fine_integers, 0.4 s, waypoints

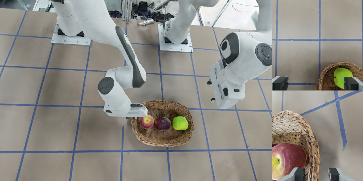R 630 36 87, 21 41 -89, -10 -90 -43, 32. L 539 400 255, 0 1 -100, 100 0 0, 77. Camera 809 -25 847, -40 11 -91, 0 99 12
63028,3649,8709,-26848,1962,-2600,3182,53912,40026,25482,-22141,-22184,-166,7659

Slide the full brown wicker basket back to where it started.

64481,4931,6922,-26787,2038,-2921,3232,52255,40756,26636,-22463,-21908,49,7800
